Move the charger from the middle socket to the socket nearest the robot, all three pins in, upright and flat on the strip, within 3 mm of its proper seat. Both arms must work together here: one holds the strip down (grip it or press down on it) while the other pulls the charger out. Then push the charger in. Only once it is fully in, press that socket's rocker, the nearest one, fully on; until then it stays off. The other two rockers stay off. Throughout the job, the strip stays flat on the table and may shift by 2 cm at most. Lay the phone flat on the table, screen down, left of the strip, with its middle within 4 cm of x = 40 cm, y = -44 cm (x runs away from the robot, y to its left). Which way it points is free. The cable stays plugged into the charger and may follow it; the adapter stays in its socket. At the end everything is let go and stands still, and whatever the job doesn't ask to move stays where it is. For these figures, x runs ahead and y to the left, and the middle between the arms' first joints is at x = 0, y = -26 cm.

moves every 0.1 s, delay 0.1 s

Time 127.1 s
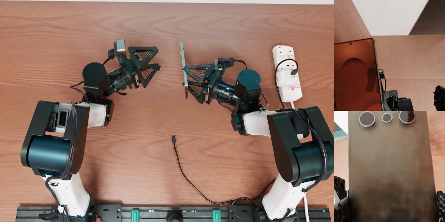C572 R517688342412514546509599487077 L497678351585499553500400498095

R517490499512499485490 L471505471497503500500
R516489502512499485490 L472505473497503500500
R518484506516498483490 L483507481496503500500
R519482510518498481490 L495509488496503500500
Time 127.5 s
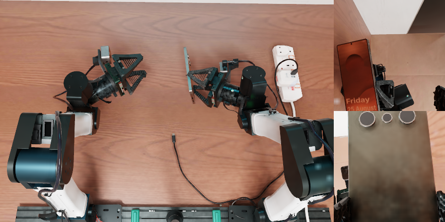C572 R521692339415529543524596485077 L487677344585499553501400497095

R522481512519498478490 L499510491496502500500
R523482514520498476490 L498510493496501500500
R524483515520497475490 L498510494496501500500
R525484516520497475490 L498509495496501500500
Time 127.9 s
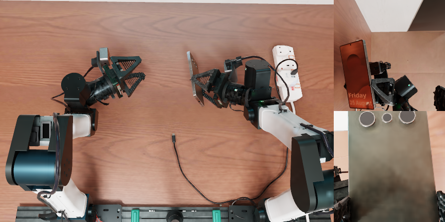C572 R527694338421546540546588489077 L487677343586499551501400497095

R526485516520497475490 L498509495496501500500
R526486516518498475490 L498509496496501500500
R526489515517498475490 L498509496496500500500
R526491515516498474490 L497508496496500500500
